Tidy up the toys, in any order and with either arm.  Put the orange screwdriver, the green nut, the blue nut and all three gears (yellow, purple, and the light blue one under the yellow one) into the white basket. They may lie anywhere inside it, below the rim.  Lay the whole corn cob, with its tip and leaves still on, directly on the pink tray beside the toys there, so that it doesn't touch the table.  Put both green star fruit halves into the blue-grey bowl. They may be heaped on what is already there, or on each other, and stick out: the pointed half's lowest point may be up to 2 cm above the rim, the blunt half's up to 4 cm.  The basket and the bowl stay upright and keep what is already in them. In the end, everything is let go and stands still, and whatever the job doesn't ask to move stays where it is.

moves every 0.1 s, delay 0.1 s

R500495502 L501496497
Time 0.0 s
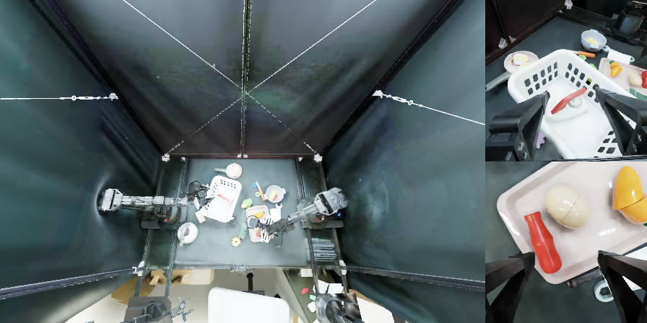C563 R541799283490599508467504406061 L462769334585538536544485412061

R500491504 L503491495499500501500
R498488516500498501500 L510490482498500503500
R495485527499496502500 L516491472496500504500
R494488538499495502500 L519497463494500508500
R495491541498495502500 L520500462493500510500
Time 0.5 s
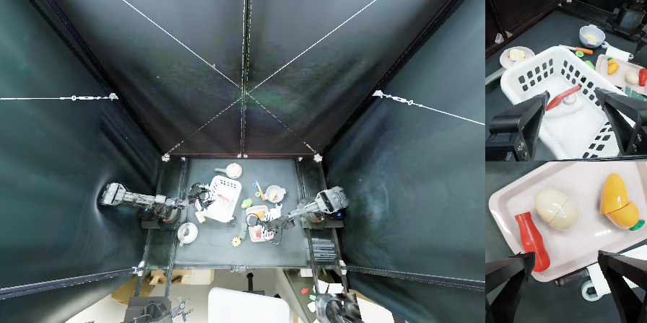C563 R541797289491599508473505404061 L465768328582544536547485413061

R495493540498494502500 L520502462493499512500
R495494541498494502500 L520502462493498512500
R495494540499493503495 L520502462492498512500
R495494540499493503495 L520502461492499512500
R495494539499493503500 L520501461492499511500
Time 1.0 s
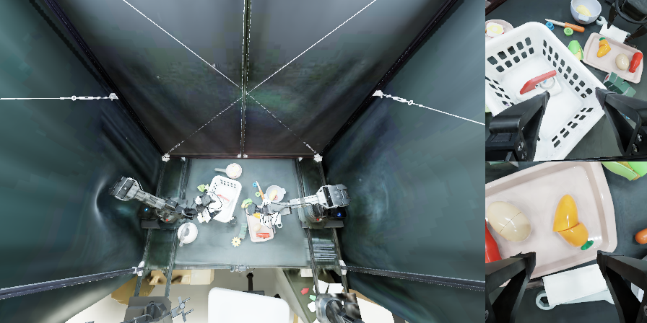C563 R540796306490599504486503401058 L473772313570563533552486416061

R496495540499494503500 L520500460492499511500
R495494541499494503500 L520500459492498511500
R494493541499494503500 L520500460492498512500
R493493541499494503500 L520500460492498512500
R491493541499493503500 L520499459492498511500
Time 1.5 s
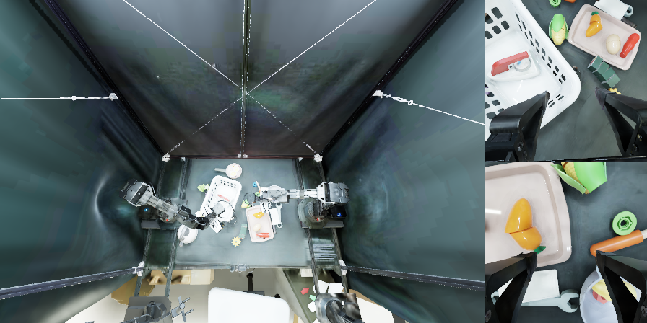C563 R539795324489599501500501400057 L481775298554580528559488420061

R491493541499493503500 L519500459492498511500
R491493541499494503500 L519500459492499511500
R492493542499494503500 L518503460492498511500
R492493543499494503500 L518504461492498511500
R492494543499494503500 L517508463493498511500
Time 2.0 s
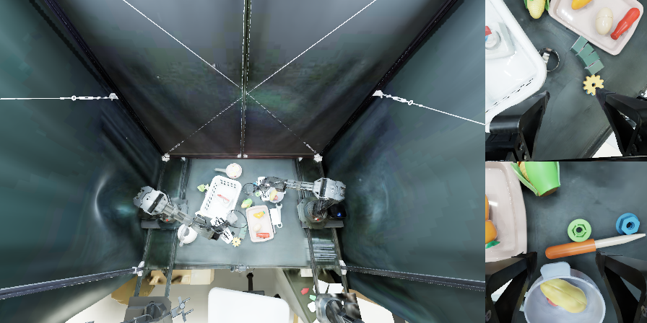C563 R538794341487599498514500401057 L489780283534592521565493424061

R492494543499494503500 L517510464493498511500
R492498541500494503500 L514515468493498511500
R492501539500494504500 L513517472493498510500
R494501527500497503500 L509508481495499505500
R494503519 L508506488496499503500
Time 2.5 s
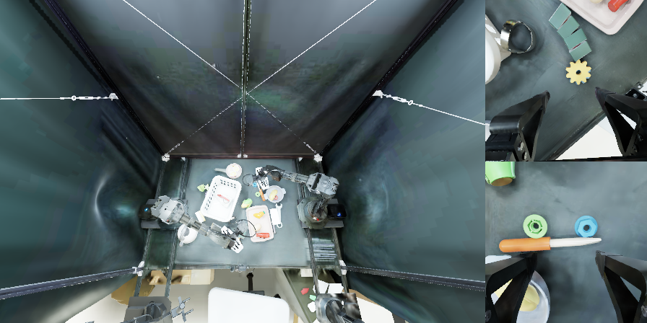C563 R536796356486599495525499403057 L494790271515598514569500427061

R494506515500500503500 L508506492496499502500
R493506514501499503500 L508507493496499501500
R494503513 L506501494497499500500
R494501509501501503500 L506498494498499498500
R495501507500501503500 L505498495
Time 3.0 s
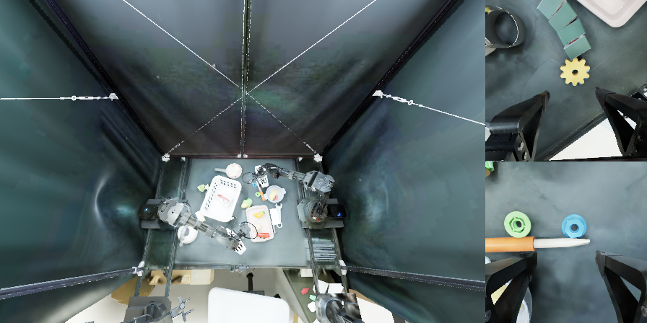C563 R536800361486599494528498404057 L495798268507599511570503429061

R495499506500502503500 L506497495498500497500
R496499506 L505496496498500497500
R497499506 L504496496498500498500
R497499505 L504496497
R497500504 L504496498499500497500
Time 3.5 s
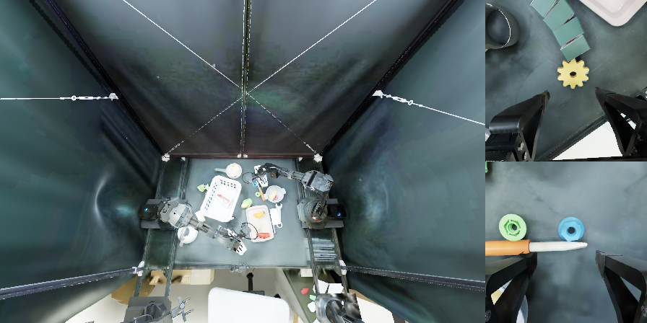C563 R535802361485599494528498404057 L496801267506599510570503429061

R497500504 L505495498499500496500
R498498504 L503493498499500497500
R498498503 L502492498
R499497503 L502491499
R499497503 L502491499
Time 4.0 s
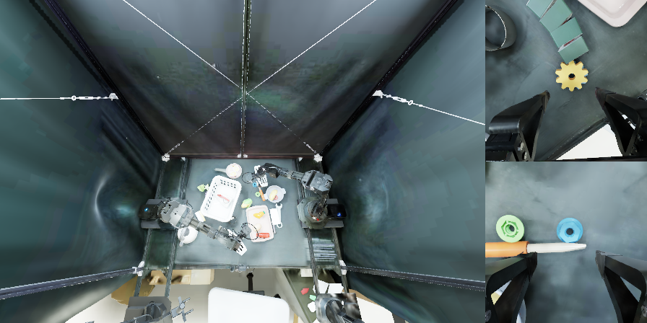C563 R535803362484599494528499404057 L497803267507599510570502428061

R499497503 L502490499
R499497503 L502490499
R499497503 L502490499
R499497503 L502491499
R498497502 L502491499
R498497501 L501492499
R498497501 L501495499
R498497501 L501497499
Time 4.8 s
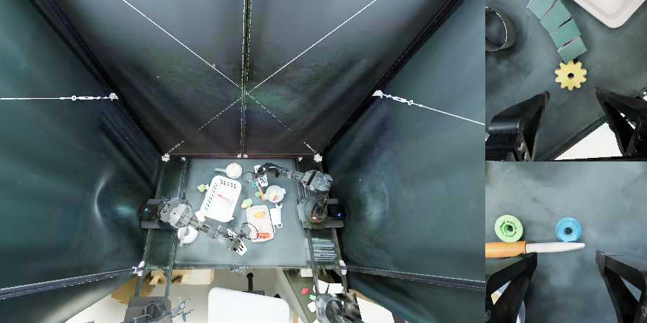C563 R535803362484599494527499404057 L497801267508599509570501428061

R498497501 L500498499
R498497501 L500498499
R498497502 L500498499
R498497501 L500498499
R498497501 L500498499
R498497501
R498497501
R498497501
R498497501
R498497501
R498497501
R498497501
R498498501
R496499500
R494500499
R495501500
R494502499
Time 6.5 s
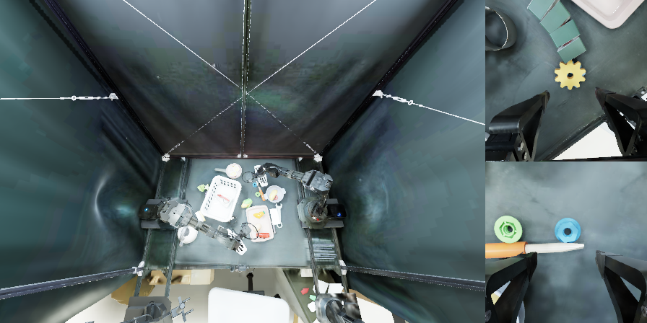C563 R534803362483598494527499404057 L497801267509599509570500429061

R493504498
R492504497
R492503496
R492504496
R492505496
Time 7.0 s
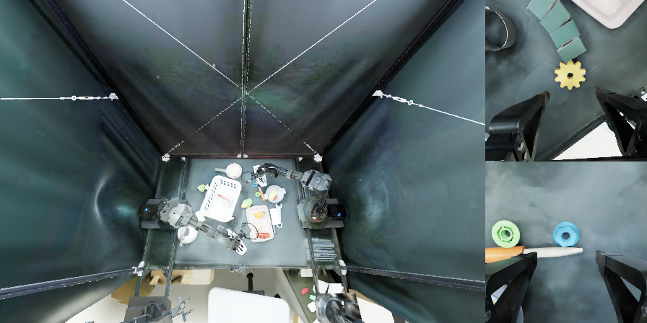C563 R533804362483598494526499403057 L497801267509599509570500429061

R491505496
R493504496
R493504496
R493505497
R492506497501499500500
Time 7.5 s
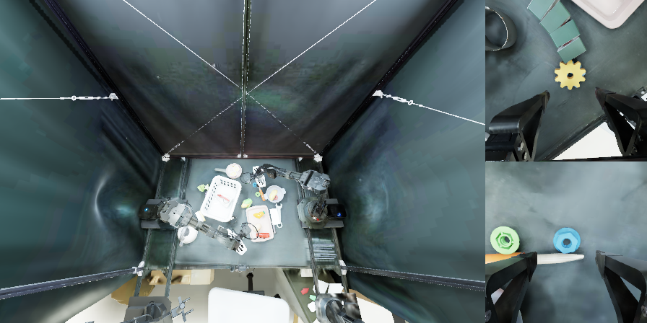C563 R532805362483598494526499403057 L497801267509599509570500429061

R493505497
R494506497
R495506498
R496507497
R497506497
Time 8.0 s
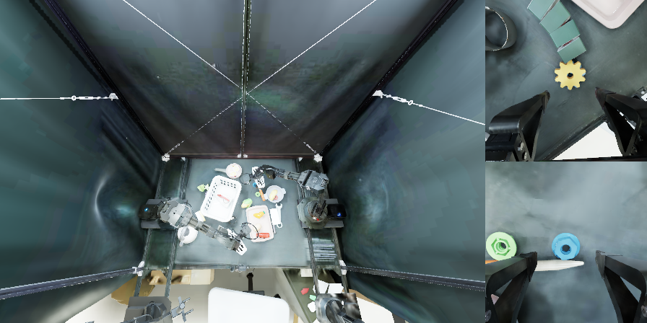C563 R530807362483598495526500403057 L497801267509599509570500429061

R497507496
R497508496
R498509496
R498508496
R498508495
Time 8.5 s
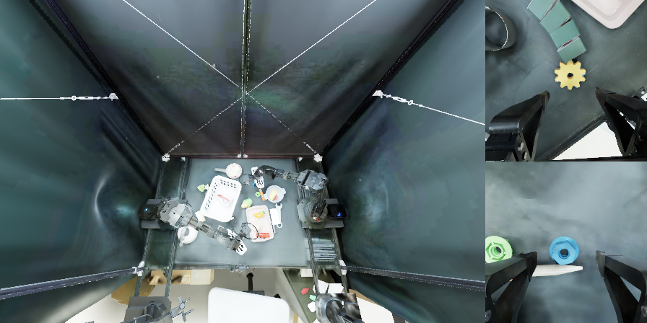C563 R530809362483598496526500403057 L497801267509599509570500429061

R498509495
R498510495
R498507495
R499508495
R499509494
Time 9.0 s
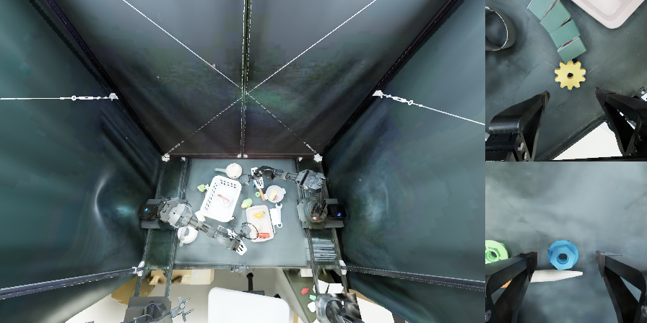C563 R529811362482598496526501403057 L497801267509599509570500429061

R499508495
R499508494
R500510493
R500511494
R500511494
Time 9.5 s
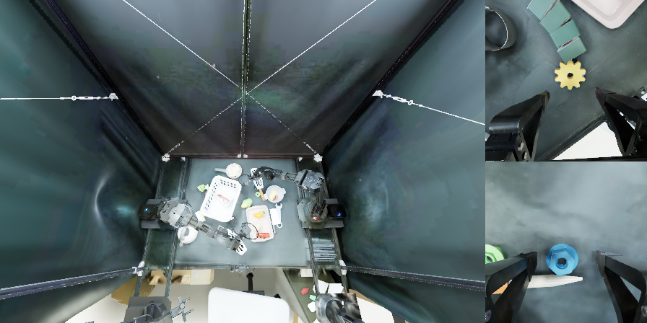C563 R528813362482598496526501403057 L497801267509599509570500429061

R501512493
R501511494
R501512493
R500500500500500500500
R500500500
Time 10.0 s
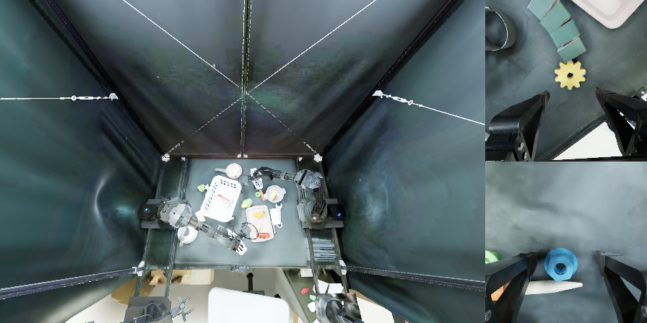C563 R528815362481598496525501403057 L497801267509599509570500429061

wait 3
R501500499
R500500499500500500460
R501500500500500500460
R500500500500500500460
R500500500500500500475
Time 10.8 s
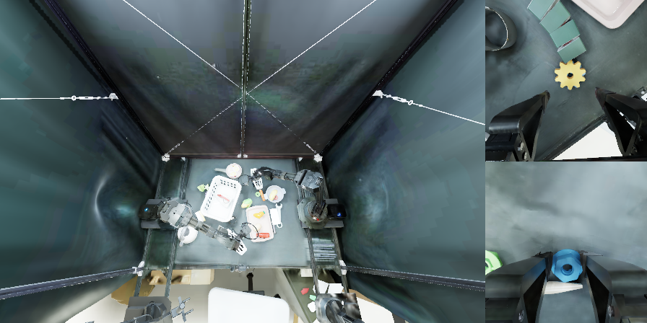C563 R528815362481598496525501403025 L497801267509599509570500429061

R501501499500499500478
R501501499500500500478
R500500500500500500478
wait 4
R500498499 L499505501
R499496499 L497510501
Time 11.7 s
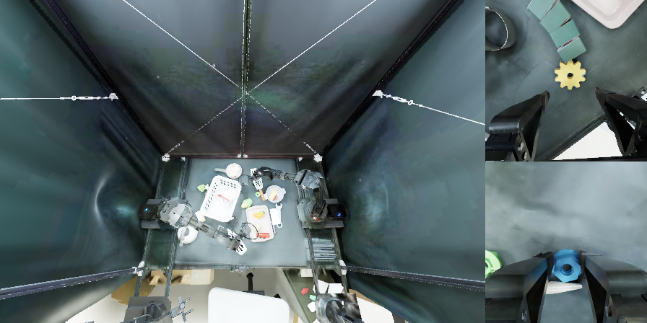C563 R528815362481598496525501403023 L497801267509599509570500429061

R499494498 L498520502499501500500
R497490499 L501527502499502500500
R495485499 L501528503
R492481499 L501528504501502501500
R489475498502499502490 L501523505
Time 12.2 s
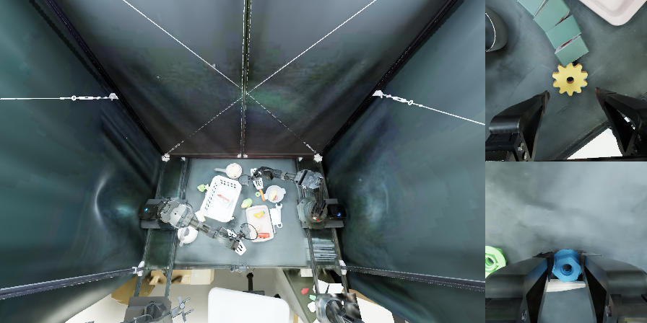C563 R528814362483598495525499403023 L497807266510599507569498428061

R489472497502498503490 L501519505
R486464495502497504490 L500516505
R484459494503497505490 L500513505
R480456492503497505490 L499511505
R478456490503496505490 L500509505
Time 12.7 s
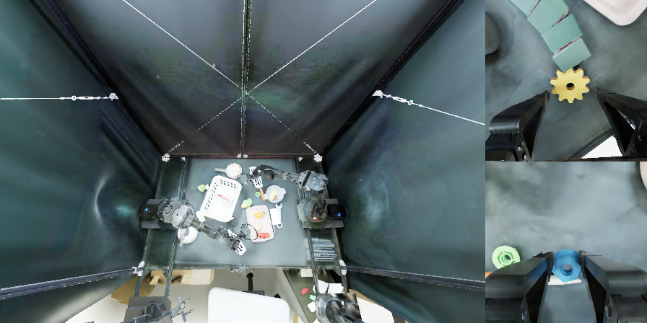C563 R525802360481598496527501404023 L497811267511599508568498427061

R475458488503496505490 L499509504
R473459487503496506490 L499509504
R469462485503497506490 L499509504
R467465484503497506490 L499508504
R465470482503496505490 L499509504501500502460
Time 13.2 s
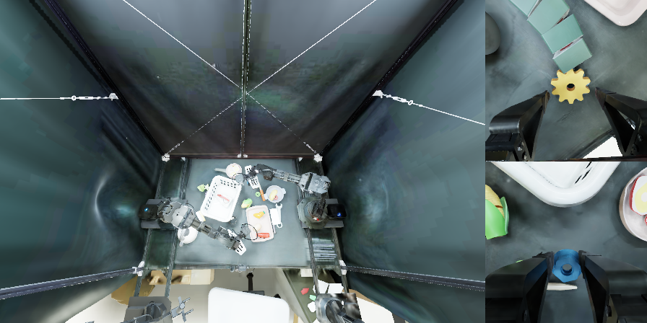C563 R515788355475597498531505405023 L497812267511599508568498427061

R465475481503496505490 L500505504501500501460
R463483480502497505490 L500503503500500501460
R462487479502497504490 L500503503500500501460
R461491478502496504490 L500503502500500501460
R461493478503496504490 L500503502
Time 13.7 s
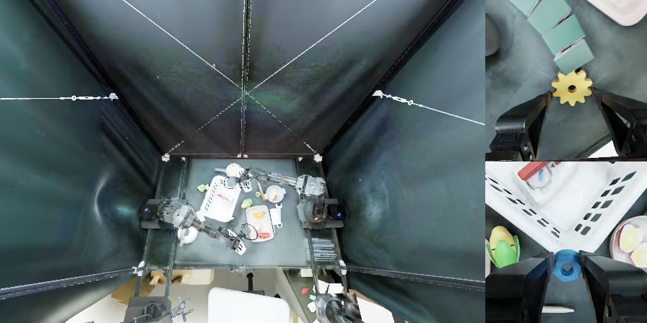C563 R501780348470595499535510407023 L497813267510599508568499426053

R460495478503497505490 L499504503
R460496477503497505490 L500503502
R460497477502496505490 L500503502
R460498478502496505490 L500503502
R461501478502497505490 L500503503
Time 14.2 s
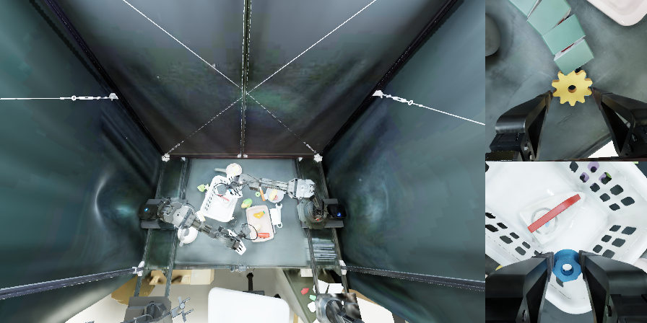C563 R487780340465594501538515409023 L497813267510599508568499427053

R462502478503497505490 L500503503
R463505478503497505490 L500503502
R463507479503497505490 L500503502
R466512480503497505490 L499504502
R467515481503497505490 L500503502
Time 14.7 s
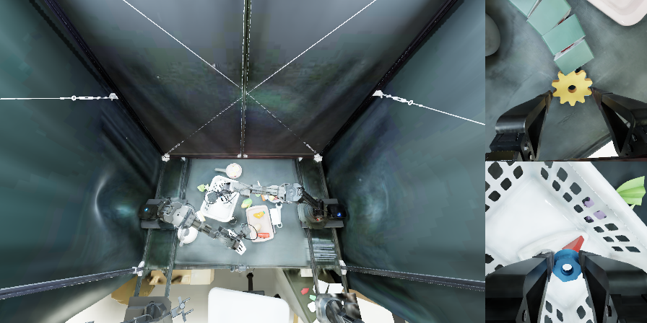C563 R471786331461592502541520411023 L497813267510599508568499427053

R472520483502497506490 L500503502
R476520486502497506490 L500503502
R483512490502498505490 L500503502
R487510492501499504490 L500503502
R489508494501499504490 L500503502
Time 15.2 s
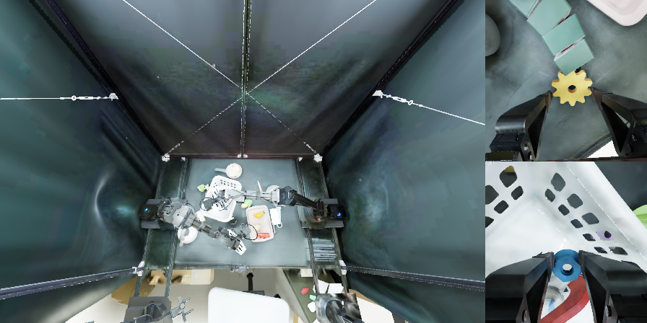C563 R463797326457590503544524413023 L497813267510599508568499427053

R490509493501499503490 L500503502
R493503494 L500503502
R495502494 L500503502
R494500494 L500504502
R495502494 L500504502
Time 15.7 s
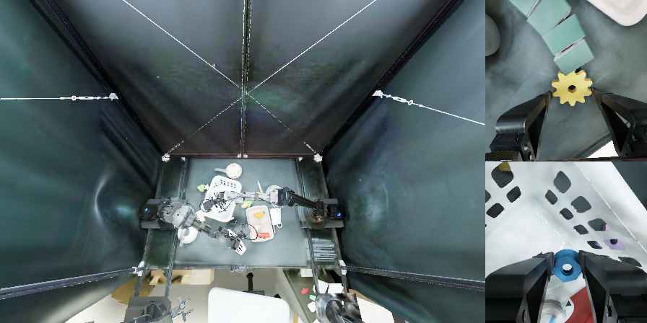C563 R461802326456590504544525414023 L497813267510599508568499427053

R496501495 L500503502
R497500495 L500503502
R497501495 L500503502
R497501494 L500503502
R498502494 L500503502
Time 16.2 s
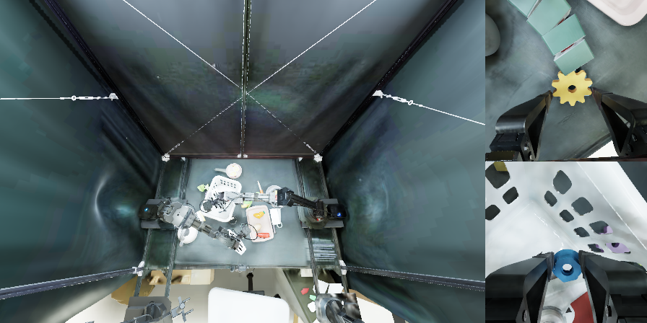C563 R460804326455589504544526414023 L497813267510599508568499427053

R498501494 L500503502
R499502494 L500503502
R499500494 L500503502
R499499494 L500503502
R498498494500500501514 L500503502
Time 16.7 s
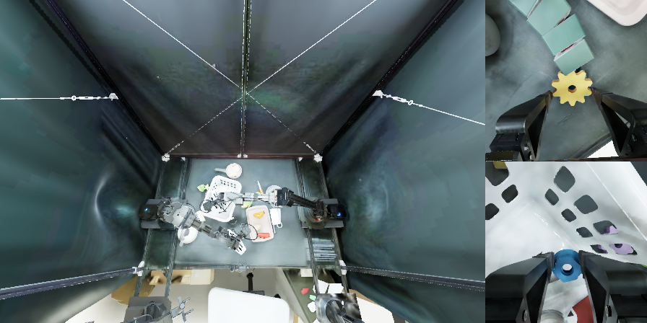C563 R460805326455589504543526414023 L497813267510599508568499426053

R498497494500500501514 L500503502
R498497494500499501511 L500503502
R498496494 L500503502
R498496494 L500503502
R498496494 L500503502
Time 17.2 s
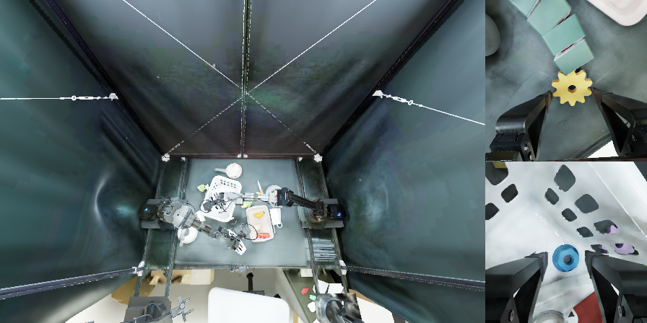C563 R460806326455589504543526414035 L497813267510599508568499426053

R498496494 L500503502
R498496494 L500503502
R499497495 L500503502
R500498497 L500503502
R499496498 L500503502
R499495499 L500503502
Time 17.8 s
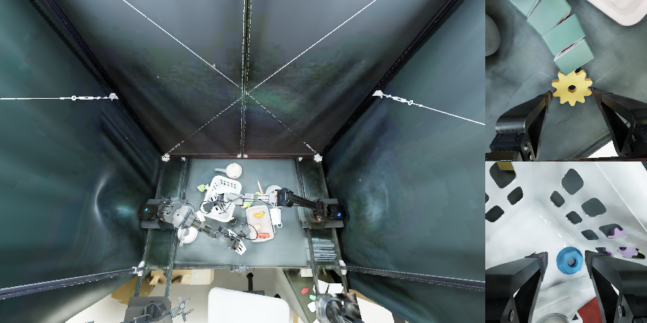C563 R460806324455589504544526414035 L497813267510599508568499426053

R499495499 L500503502
R499495499 L500503502
R499495499 L500503502
R499495499 L500503502
R499495499 L500503502
R499495500 L500503502
R499495501 L500503502
R499495501 L500503502
R499497501 L500503502
R499495501 L500503502
R499496501 L500503502
R499495501 L500503502
R499496501 L500503502
R499496501 L500503502
R499496501 L500503502
R499495501 L500503502
R499496501 L500503502
R499495501 L500503502
R499496500 L500503502
R499496501 L500503502
R502491500 L500503502
R504486500 L500503502
R509474500 L500503502
R514468499500501500500 L500503502
R518463499499502498500 L500503502
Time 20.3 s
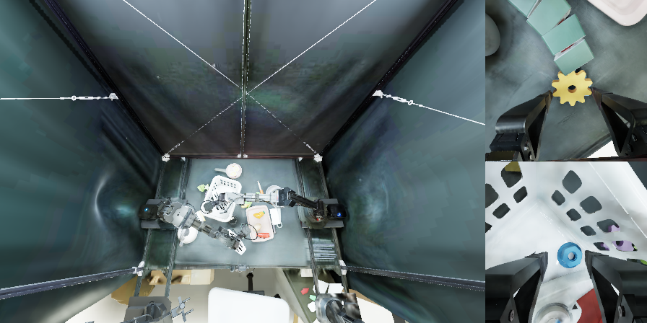C563 R461803324455589503544526414035 L497813267510599508568499427053

R519462499498503497500 L500503502
R522464500497503496500 L500498502
R525466501497504496500 L500492502
R529470504497504496500 L501482502
R532473507497504496500 L501471501
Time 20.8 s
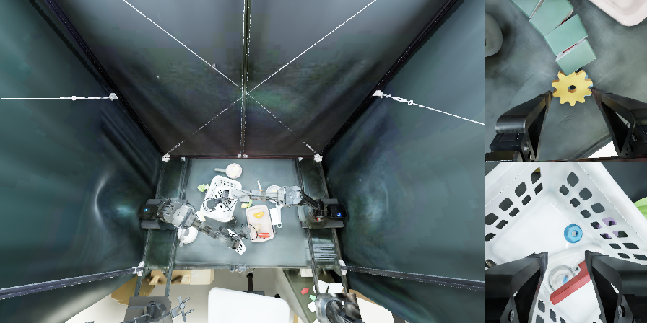C563 R471786322459591502543521412035 L496812268508599508568501427053

R535479511497505496500 L502461499
R537484514498505496500 L503455499499500496490
R539491515498505496500 L495456502498498496490
R541496515497505495500 L486458504498496496490
R541502516497505495509 L475465504498493496490
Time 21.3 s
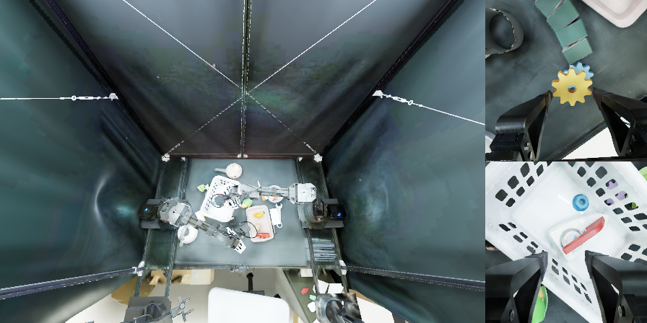C563 R486777325464593500540516410035 L494801270507599509569502428053

R540506517497504495509 L468471504498491496490
R540510518498504495512 L464476504498491496490
R539513517498504495508 L463478503497492496490
R539516517498504495508 L463480506497492496490
R538518517498504495505 L464482510498491496490
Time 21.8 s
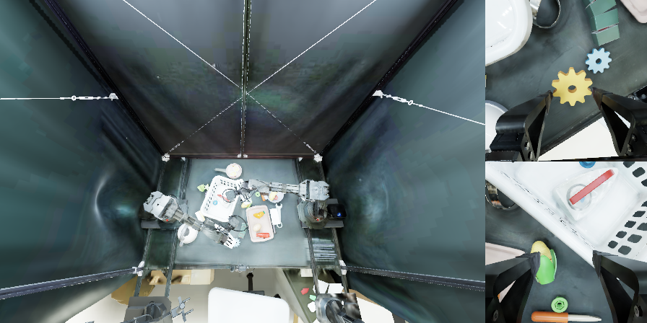C563 R502779330470595499537511408050 L482792273509599509578498437053

R538519517498504495500 L471481517498491496490
R538520517497504495500 L478481523498492496490
R538522517497505495500 L489483530498491497490
R537524517497505495500 L498484536498489498490
R535527515498504494500 L505487537498489498490
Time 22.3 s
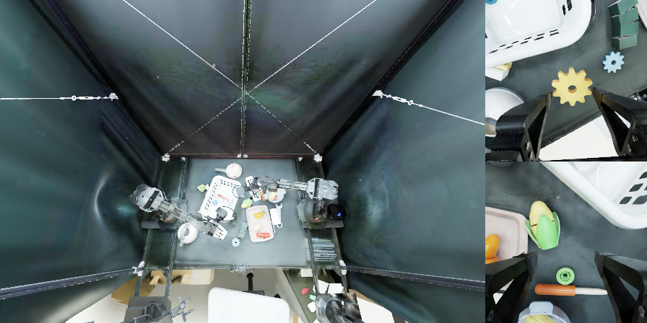C563 R518784336475597497533506406055 L471784281513599507585492448053

R534530514498504494500 L508489536498490498490
R529534512498504495500 L510493536497491497490
R526538511498504495500 L510495536497491497490
R520539508498503495500 L506502536498492498490
R516540506498502495500 L502507535498493498490
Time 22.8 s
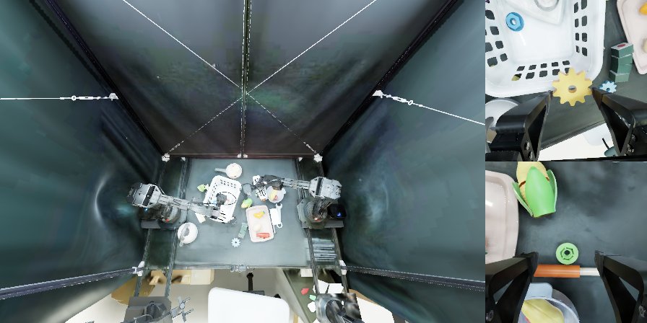C563 R530796341480598497528503404055 L474781300515599506593488465053

R512536504498502496500 L497517527499496498490
R509531503498502496500 L493525521
R507524502498501496500 L493532513
R507520502498501497500 L494536508
R507517502498501497500 L497525503
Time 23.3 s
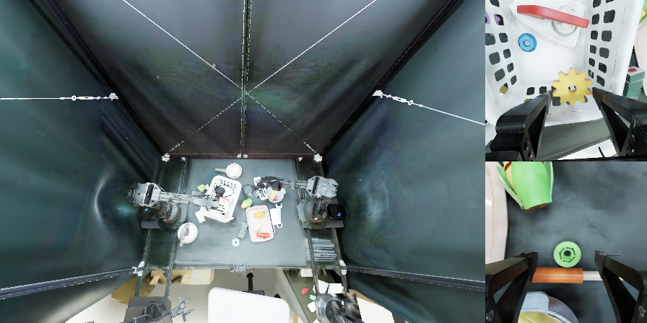C563 R532804342481598496528502404055 L472790311517598506594486470053

R507515502498501496500 L498525501
R507513502499501496500 L499526499
R506512502499501496500 L499525499
R506512502499501497500 L499522499
R506512502498502497500 L499519500
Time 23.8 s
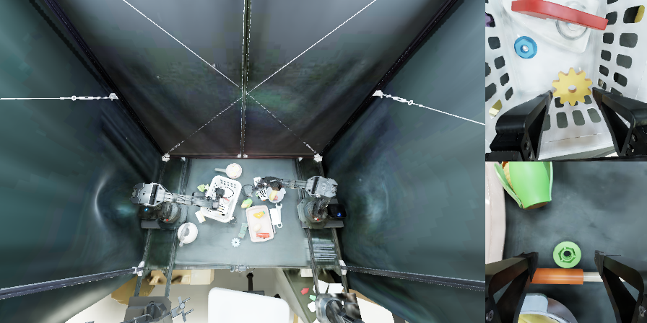C563 R532805342481598496528502404055 L472801312517598506594485469053

R507512502498501497500 L498517500
R507512501498501496500 L499511499
R507512502499501496500 L498510499
R506512502499501496500 L499510499
R506512502499501496500 L499510499
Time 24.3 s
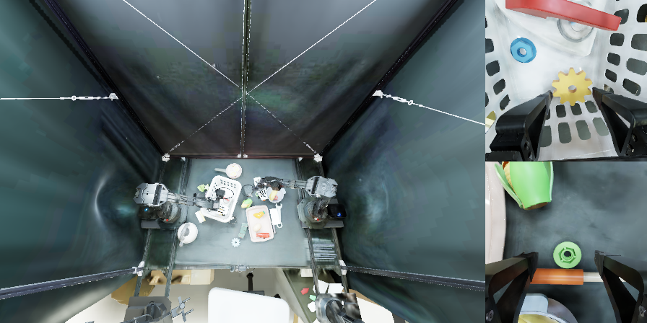C563 R532805342481598496528502404055 L472805312517598506594485469053

R506512502498502497500 L499508499
R506512502498502497500 L498507499
R506512502498501497500 L498507499
R506512501499501496500 L498507499
R507512502499501496500 L498507499
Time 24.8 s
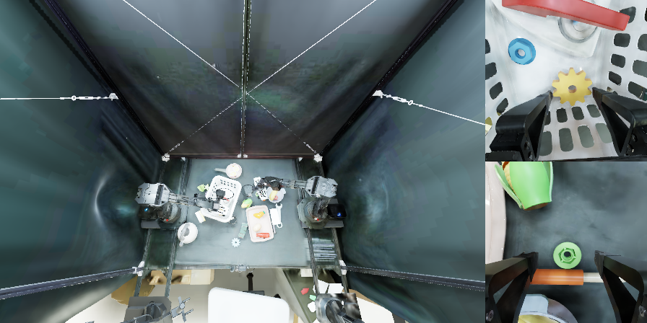C563 R532805342481598496528502404055 L472808312517598506594485469053

R507512502499501496500 L498506499
R506512502498501496500 L498505499
R506512501498501496500 L499503499
R506512501498501497500 L498503499500499501514
R506511501499501497500 L499503499500499501509
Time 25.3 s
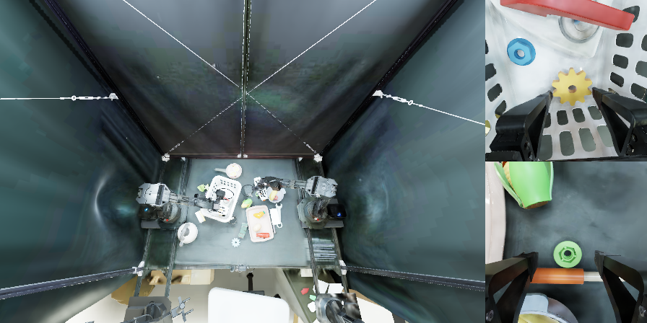C563 R533805342481598496528501404055 L472809312517598506594485469053

R505511502499501497500 L499503499500499501507
R506511502499501497500 L499503499
R506511502499501497500 L499502498
R506511501499501497500 L499502498
R506511501499501496500 L499502498
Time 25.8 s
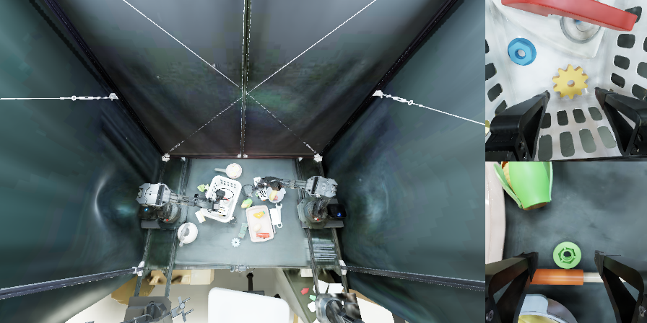C563 R532805342481598496528502404055 L471809312517598506594486470060

R506511502499501496500 L500502498
R506511501498501497500 L499502498
R505511501498501497500 L499502498
R506511502499501497500 L499502498
R506511502499501497500 L500502498
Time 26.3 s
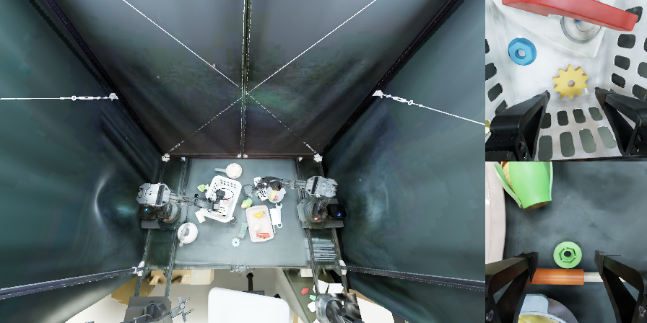C563 R532805342481598496527501404055 L471809312517598506594486470060

R506511502499501497500 L500502498
R506511502499501496500 L499501499
R506511501499501496500
R506511501498501497500
R505511501498501497500 L500501498
R506511502499501497500 L500501498
R506511502499501497500
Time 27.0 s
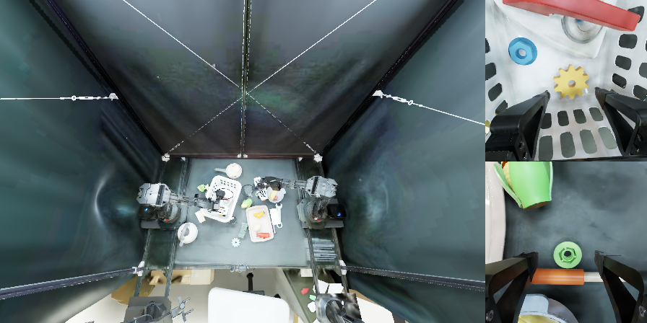C563 R533805342481598496527501404055 L471809312516598506594486470060

R506511501499501497500
R506511502499501496500
R506511502499501496500
R506511501498501496500
R506511501498501497500
R505511502499501497500
R504510502499501497500
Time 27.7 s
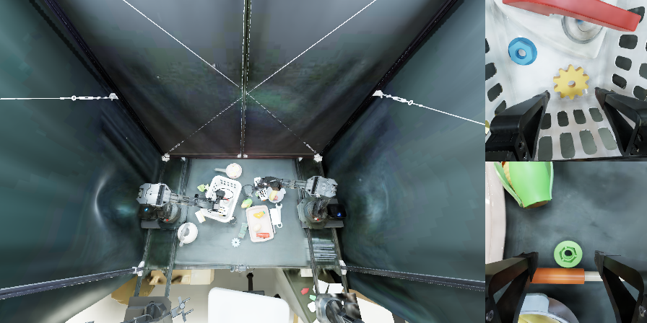C563 R533805342481598496527501404055 L471809312516598506595486471060

R505510502499501497500
R506511502499501497500
R505510502499501497500
R505510502499501497500
R506511502499501497500
R508514503498501496500 L500494500
R512518504498501496500 L500489500
R512526503497501495500 L501477500
R510532503497501494500 L504465499
R507531501498501495500 L506457498
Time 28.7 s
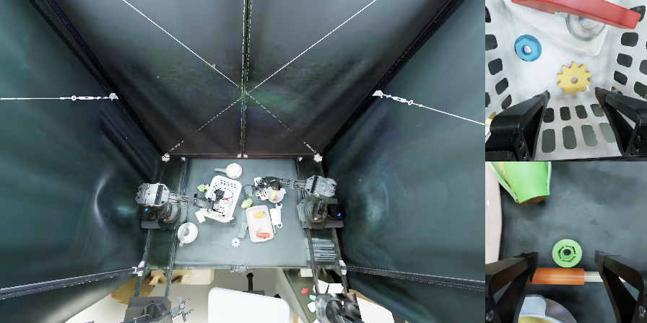C563 R534807343482598496527501404055 L470808312514599506595488471060

R506527501498501496500 L507454496
R505523500498501496500 L509455493
R507521500498501496500 L510455489
R507517500498501496500 L513458483500503498500
R506515500499501497500 L515461478500504499500
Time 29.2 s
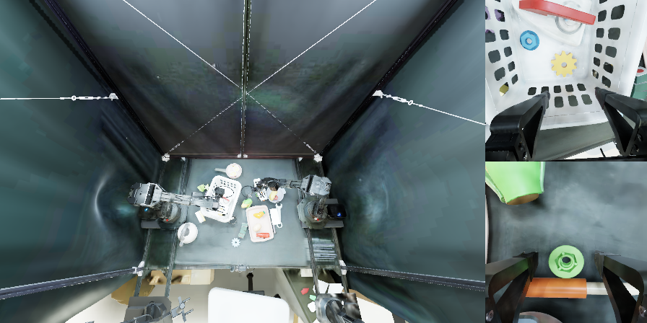C563 R533814343484598495527499404055 L472790310514599506595488470060

R507513500499501497500 L518469472500508500500
R507512500499501497500 L520476468500512501500
R508512499498500496460 L521487466500515503500
R508512499498500496460 L521493465501515503500
R507512499498501496460 L521498465501515503500
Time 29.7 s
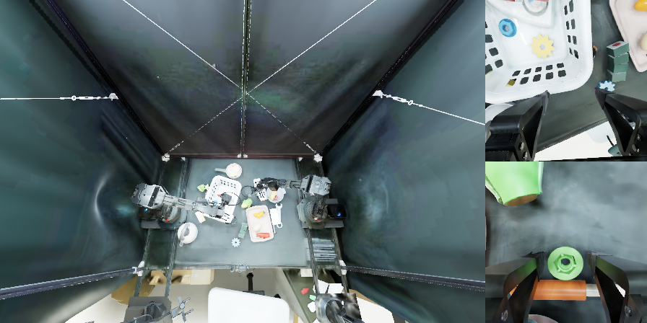C563 R533814343483598495527500404037 L479781297512599505589491456060

R507512500499501496468 L521500464500516502500
R507512500499500496468 L521503465500516502500
R507512500498500497468 L522505466500515502500
R507512499498500497490 L521508466500515502500
R506512500499501497490 L520510467500516502500
